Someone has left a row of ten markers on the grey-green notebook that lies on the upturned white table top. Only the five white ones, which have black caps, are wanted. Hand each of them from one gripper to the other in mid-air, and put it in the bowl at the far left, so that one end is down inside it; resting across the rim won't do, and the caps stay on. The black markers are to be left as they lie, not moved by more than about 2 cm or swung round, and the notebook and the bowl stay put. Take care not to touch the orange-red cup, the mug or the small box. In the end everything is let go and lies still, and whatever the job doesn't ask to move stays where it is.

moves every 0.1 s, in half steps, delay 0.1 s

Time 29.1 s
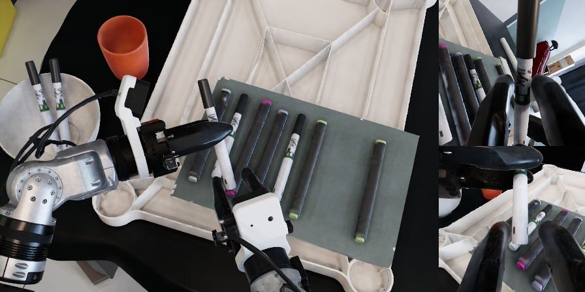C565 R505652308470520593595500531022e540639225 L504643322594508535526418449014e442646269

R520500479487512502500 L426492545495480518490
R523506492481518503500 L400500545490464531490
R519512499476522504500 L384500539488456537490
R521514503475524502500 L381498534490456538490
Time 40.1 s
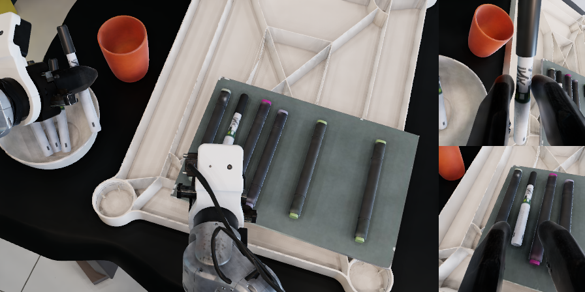C565 R501658317509555583599504487022e524639244 L456644342541562567589456487013e429636278

R493528519469526501500 L404558536491458547490e480486499
R497530517469528501500 L432572524493464541490
R496530515469528501500 L458570516496474529490
R504526507479518502500 L476544511499484517490
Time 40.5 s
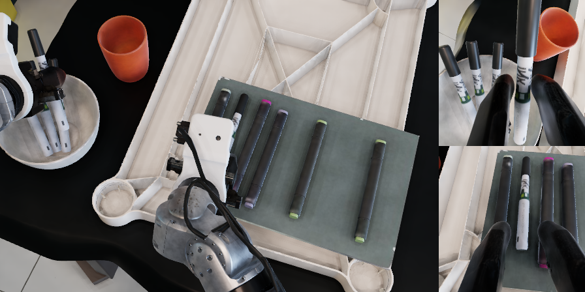C565 R501662321522568570595500470022e516635251 L446656346515572568597476505013e427634278

R498514501489508502500 L481516511502490511490
R494506499 L481502508502492506490
R490500499 L483498507502494503490
R487496502 L484498506502494503490
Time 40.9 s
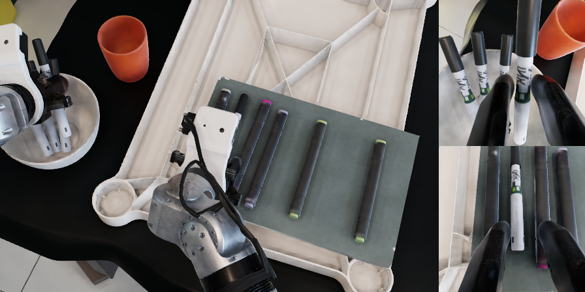C565 R503664320526572565593499464022e513633253 L446658346512572569597478506013e428636277

R485496503 L484498506502494503490
R488496503 L486498504502494503490
R492498503 L489498502
L491498501
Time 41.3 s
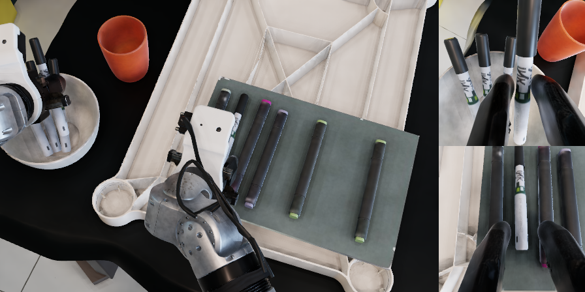C565 R501664321525572565594499465022e513633253 L444658347509571570598480508013e428636277

L496498501
hold
hold
hold
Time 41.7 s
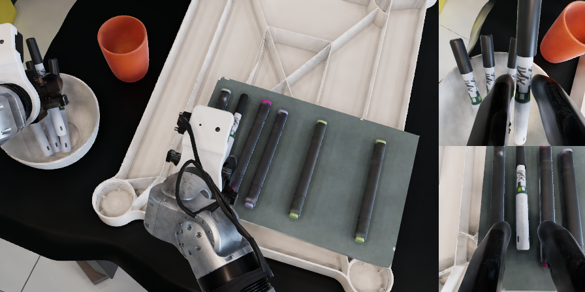C565 R501664321524572565594499466022e513633253 L444658347508571570598480509013e428636276

hold
R501510502500498500500 L498512501
R503522505500496500500 L496524501
R505528504 L499530498
R511530502501498497500 L502534499
R510526501 L504528499
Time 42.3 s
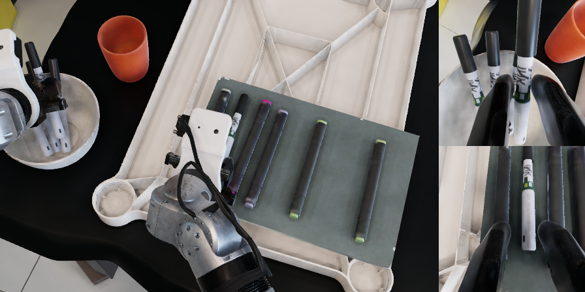C565 R500667321521572566595501469022e513633253 L443661347508571570598480509013e427636275

R509526499 L502526499
R509522499 L503522498
R507526496 L503520498
R506526491 L503514498
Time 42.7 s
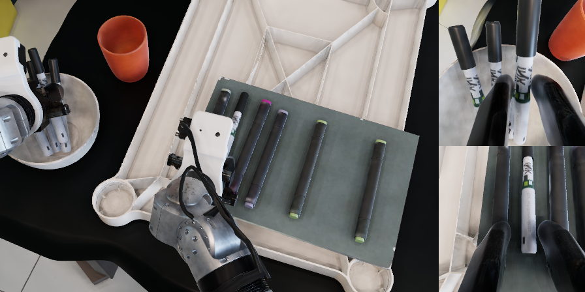C565 R501669323522570568595501468022e513633253 L443665347508570571598480509013e427637275

R505524489494500499500 L503510498
R507514493 L503508498
R508504497 L503506498
R506504498 L503506498
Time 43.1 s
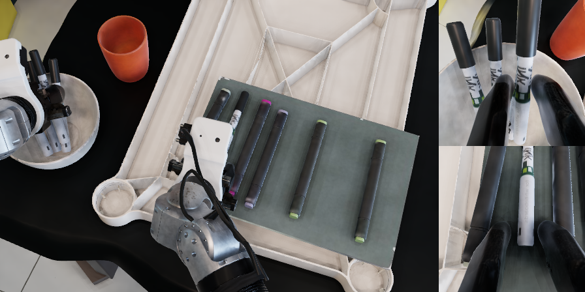C565 R501672321521572566595501469022e513634252 L443665347508570571598480509013e427637274

R506504498 L505506497
R506502498 L503506498
R504502499 L502504499
hold
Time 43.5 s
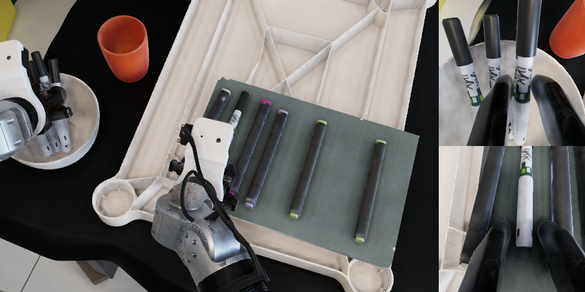C565 R501672321522571567595501469022e513634252 L443666347508571570598480509013e427637274

hold
hold
R502502499499500498478 L500498500500500500530
R499502498499500498478 L500498500500500500530
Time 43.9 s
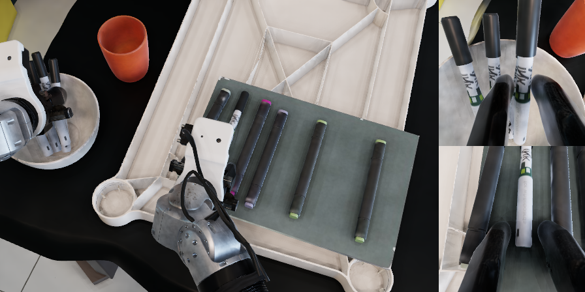C565 R501672322522571567595500469013e513634252 L443666347508571570598480509018e427637274

R499502498497500499487 L499474496500500500523
R499502498498500501488 L498450494500500500505
R499482498503496501488 L515416483502516482500
R497462499507492500490 L527398472507528464500
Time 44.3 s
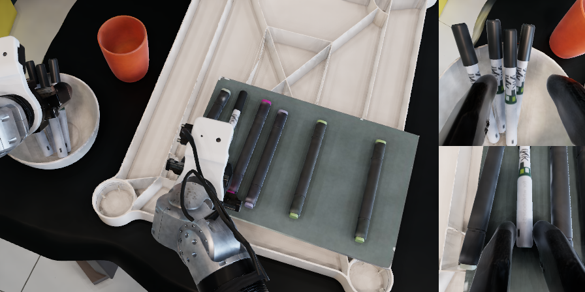C565 R502672321522571566595499469013e514634251 L443660346510571570597479508041e426636274

R496448501522480500490 L554408452509538453500
R488440503534468504490 L579424438510540450500
R487440499541460504490 L599446429510542447500
R486438497543458503490 L603466424510540447500
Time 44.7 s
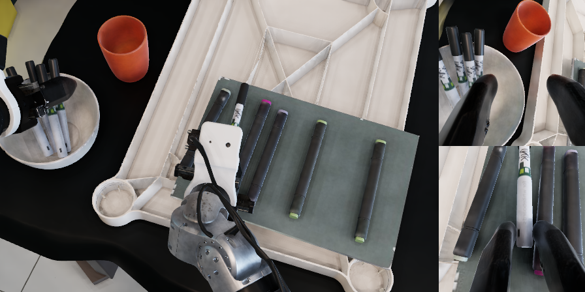C565 R504665320513562577598502482013e521637247 L454647337543561567587453486041e424637271

R486440490545458503490 L605478423510540447500e513534448
R483438485545456503490 L602478427513540451500e517530450
R491444479545458503490 L609486437514540452500
R487442477547456505490 L615490445513540451500
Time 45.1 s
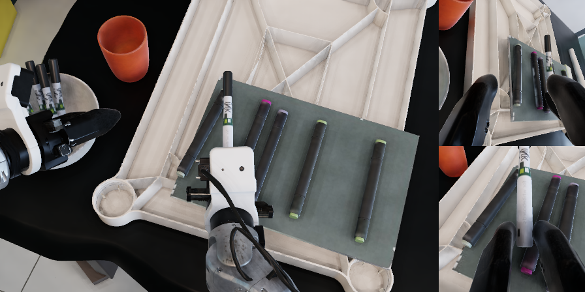C565 R504659317492543590600503507013e532639238 L472644324574537556562429465041e429642264

R496450472545460503490 L617496463509540453500
R497450471547460505490 L621498476510540454500
R493458483534472504490 L614504498507530467500
R494466494521486503490 L605512509503520479500
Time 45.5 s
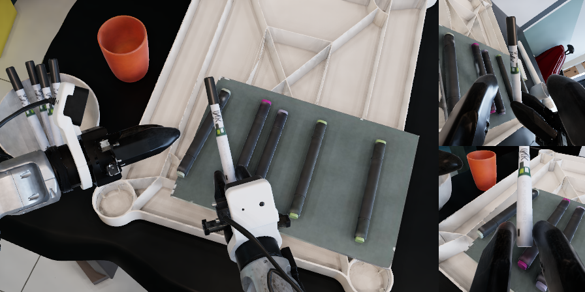C565 R504655311471523593596501529013e538638230 L492643320591511540532419450041e437646264

R497478502510496501490 L581510513499510491500
R501484504506500501490 L563510511498506497500
R502486503 L536506503
R502486503 L519504499
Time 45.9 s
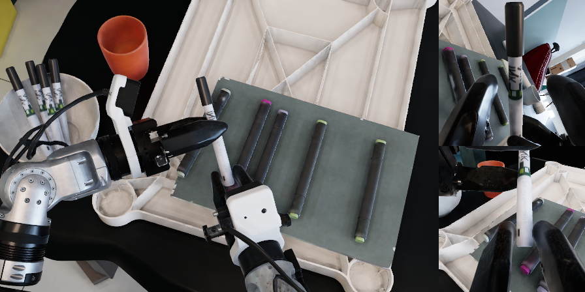C565 R503654311469521593595501531013e539638229 L503644323593508537527419449041e443647267

R502486503 L511502495
R501490502 L510498493
R499492503 L510496493
R501496502 L510496493
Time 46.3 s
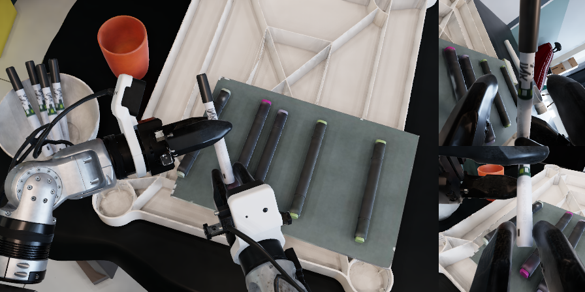C565 R503652311469520593595501531013e539638229 L503645323593509537528418449041e444647268

L508496494
L505496497
L503496498
L502496499
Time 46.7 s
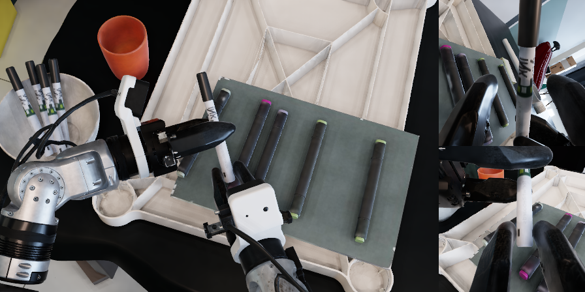C565 R503652312469519593595501531013e539638229 L504645323593508536527418449041e444647268

hold
hold
hold
hold
L499500498500500500460
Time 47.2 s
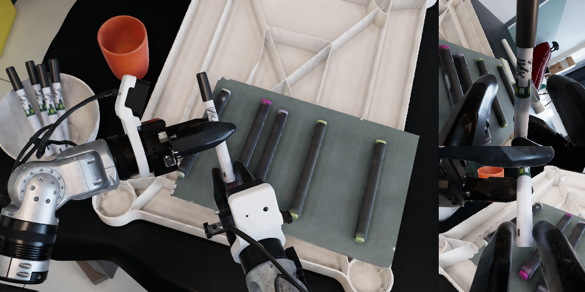C565 R503652312469519593595501531013e539638229 L504644323593508536526418449034e444647268

L496498498500500500460
L496500498500500500473
L496500498500500500488
L498500497500500500488
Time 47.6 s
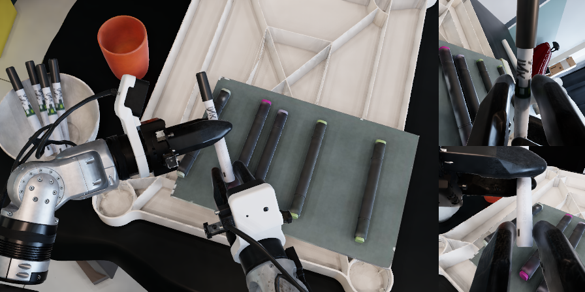C565 R503652312469519593595501531013e539638229 L504644323593508536527418449013e444647268

L498502497500500500488
hold
hold
hold
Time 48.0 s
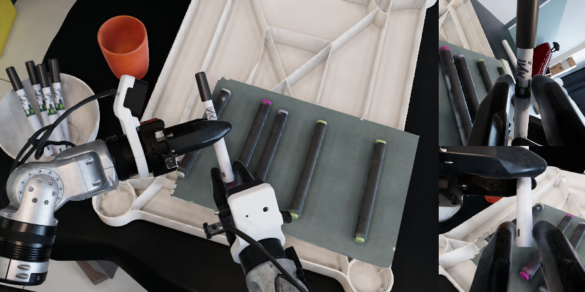C565 R503652312469519593595501532013e539638229 L504644323593508536527418449013e444647267

R500500500500500500514
R501500497500500500510
R504498485500500500507 L499498503
R509494470 L497496509
R517490457501508502500 L481488522
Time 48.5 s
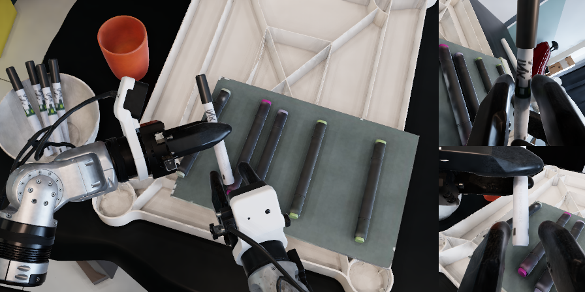C565 R505652309470520593595500531022e540638226 L504644322593508535526418448013e444646268

R524488453502514503500 L464484536499496503490
R542490458501522502500 L431486544494482516490
R552490463501524502500 L410492541489470527490
R553490472503524501500 L392494536488462537490
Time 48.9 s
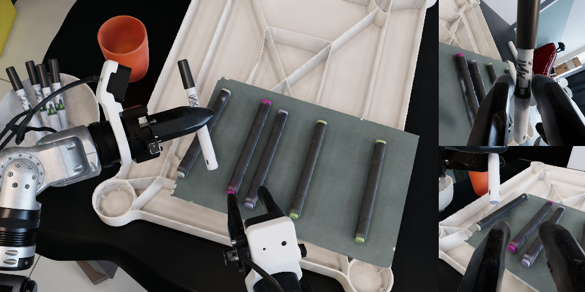C565 R512651302481520596598500519022e543637218 L495643328589517542537420454013e441645271

R552492477504522502500 L386496535490460538490
R542494484504518502500 L384498532489458541490
R536494486502514503500 L384498532490458538490e449476510
R518496491502508503500 L384494532490460538490e438468508
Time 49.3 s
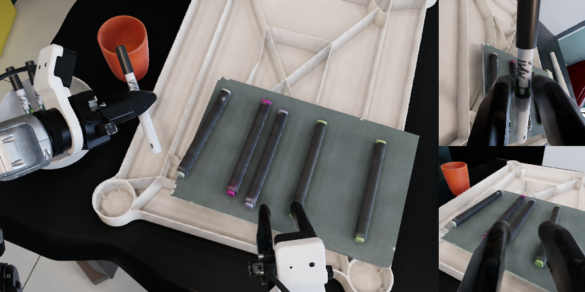C565 R520651299493519598600499507022e544636213 L475644333569541559566431471013e436642272

R508498494 L385494533488460537490
R499498498 L394496532487460535490
L387502532486458536490
L384504532487456538490
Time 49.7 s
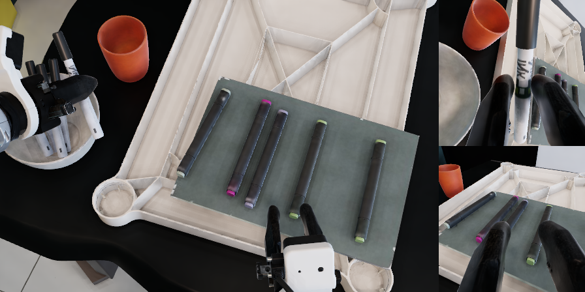C565 R522650298495519598600500506022e544636212 L456643338542559569585449491013e427637274

R496500498 L380506532487454538490
L392534526487456538490
L403558524486456541490
L431574515489462534490
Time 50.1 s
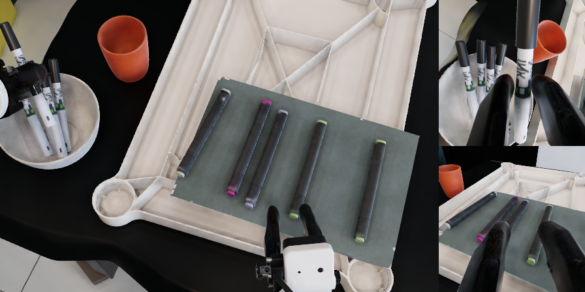C565 R521650298494518598600500506022e544636212 L440649343512571570594469515013e424634276

L458568509493472526490
L477540506497484514490
L480512506501490509490
L483498504503494505490
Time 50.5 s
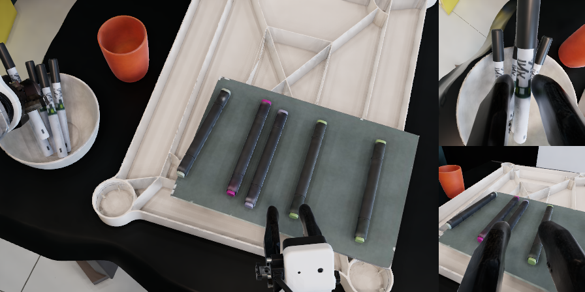C565 R521650298494518598600500506022e544636212 L436657343499574568594479525013e427637274

L485498503502494503490
L488498503502494503490
L488496503
L489496502
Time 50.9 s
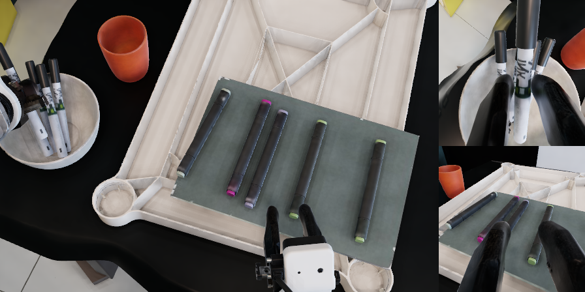C565 R521650298494518598600500506022e544636212 L436657343497573568594479526013e426637274

L492496503
L494496502
L497498502
L497498502
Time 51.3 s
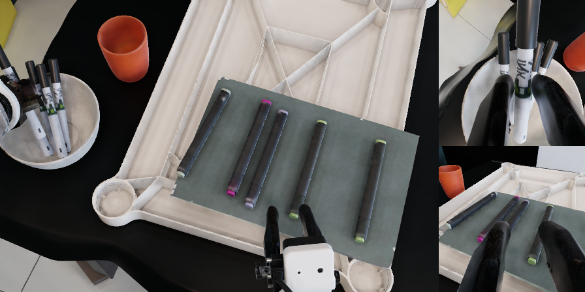C565 R521650298494519598600500506022e544636212 L435657344496573568594480527013e426637274

hold
hold
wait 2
L501522502
L503542501
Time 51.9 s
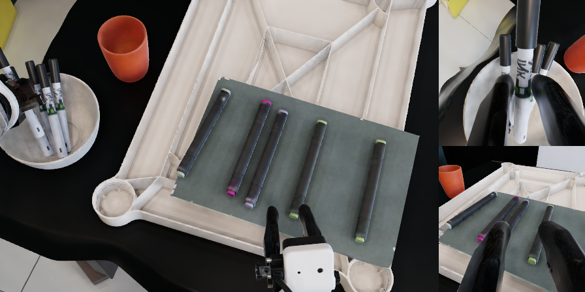C565 R521650298494519598600500506022e544636212 L435657344496572569594479527013e427637274

L502550499
L503546498
L502526499
L503516498
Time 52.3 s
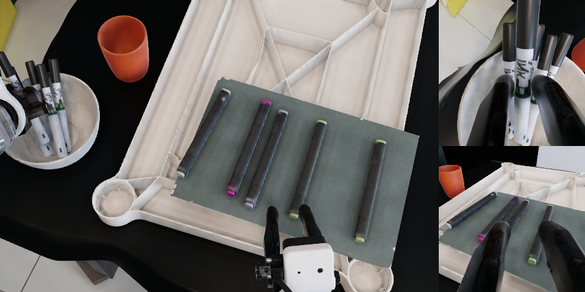C565 R521650298494519598600500506022e544636212 L434664344495572569594480528013e427638272

L502508496
L502508496
L504508495
L505506497
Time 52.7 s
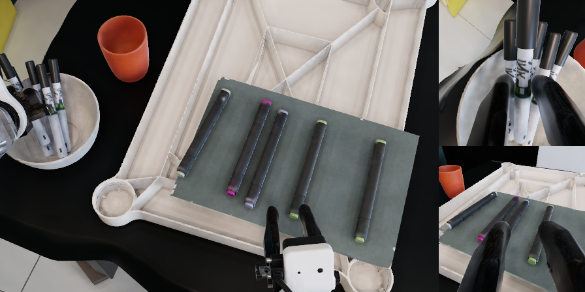C565 R521650298494519598600500506022e544636212 L434665344495572569594480528013e427638272

L503504498
hold
hold
hold
L502500499499500498530
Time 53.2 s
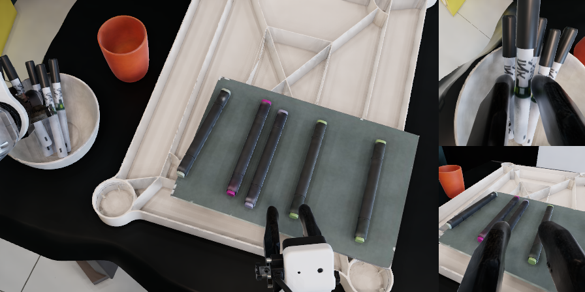C565 R521650298494519598600500506022e544636212 L435665344496573569594480528016e427638272

L499500498497500499530
L499476498500500500523
L502450499500502500505
L505418497516508499500
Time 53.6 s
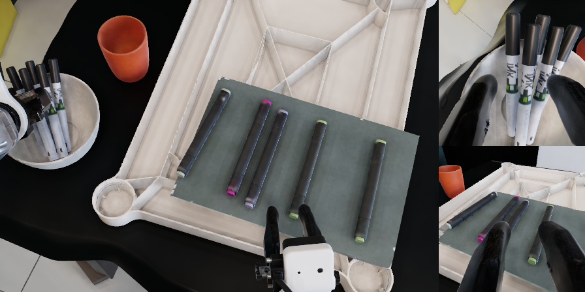C565 R521650298494519598600500506022e544636212 L434663344494574568594481528041e426638271

L509406492529516497500
L514404478539520498500
L520404472543524495500
L524416467540522495500
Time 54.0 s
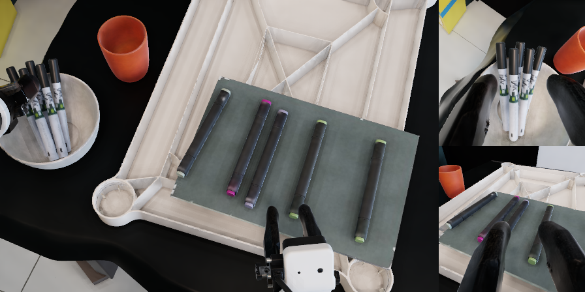C565 R521650298494519598600500506022e544636212 L436648340502560580596476515041e424638268

L521432467534518497500
L514456478522510497500
L506474491512504499500
L502490499
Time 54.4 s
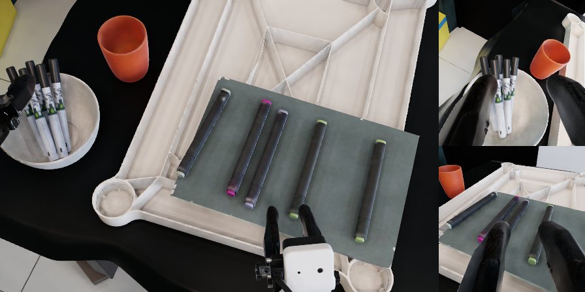C565 R521650298494519598600500506022e544636212 L438640336509548587596474504041e422638262

hold
hold
hold
hold
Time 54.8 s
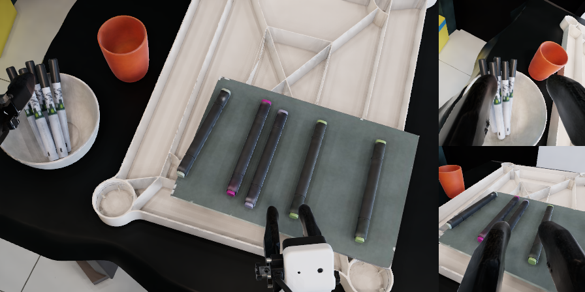C565 R521650298494519598600500506022e544636212 L438640336509548588596474504041e422638262

hold
hold
hold
hold
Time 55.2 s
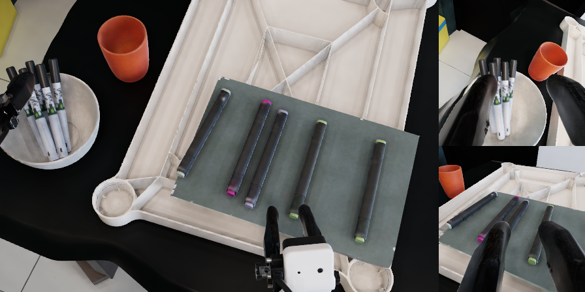C565 R521650298494519598600500506022e544636212 L438639336509547588596474504041e422638262

hold
hold
hold
hold
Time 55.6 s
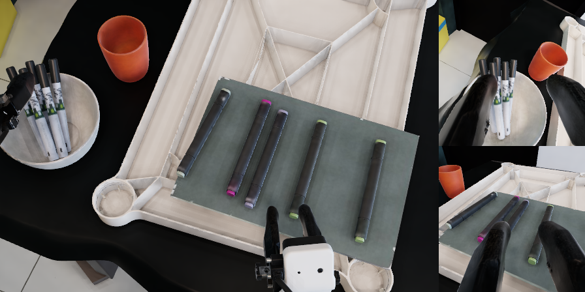C565 R521650298494519598600500506022e544636212 L438639336509547588596474504041e422638262

hold
hold
hold
hold
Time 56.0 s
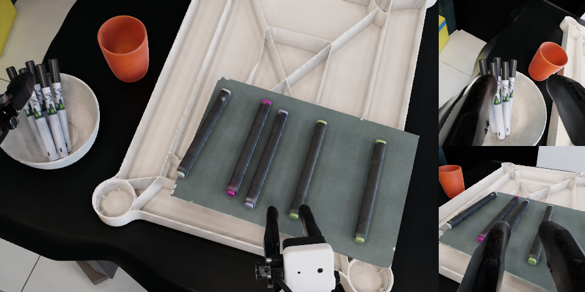C565 R521650298494519598600500506022e544636212 L438639336509547588596474504041e422638262

done
